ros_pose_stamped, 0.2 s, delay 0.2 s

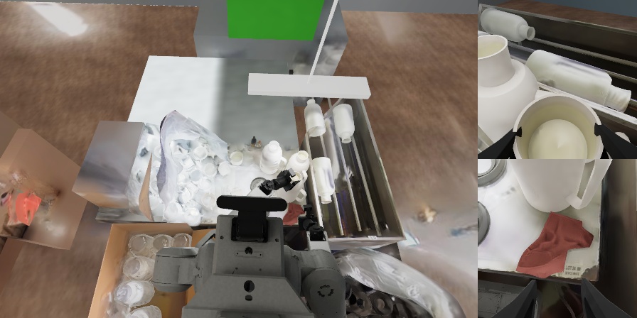R 318 -322 171, 60 8 -80, 13 -99 0, 39. L 523 -280 262, 45 -83 -34, -88 -48 0, 56. Camera -47 21 1521, 47 2 -88, 3 -100 0
right_pose: {position: {x: 0.3185, y: -0.3222, z: 0.1709}, orientation: {x: -0.946, y: -0.061, z: -0.318, w: 0.021}}
right_gripper: {position: 0.0387}
left_pose: {position: {x: 0.5226, y: -0.2795, z: 0.2622}, orientation: {x: 0.703, y: -0.417, z: 0.496, w: 0.293}}
left_gripper: {position: 0.0557}

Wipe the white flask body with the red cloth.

right_pose: {position: {x: 0.3167, y: -0.3218, z: 0.1686}, orientation: {x: -0.943, y: -0.062, z: -0.328, w: 0.017}}
right_gripper: {position: 0.0402}
left_pose: {position: {x: 0.5139, y: -0.2632, z: 0.3266}, orientation: {x: 0.707, y: -0.425, z: 0.484, w: 0.292}}
left_gripper: {position: 0.0146}
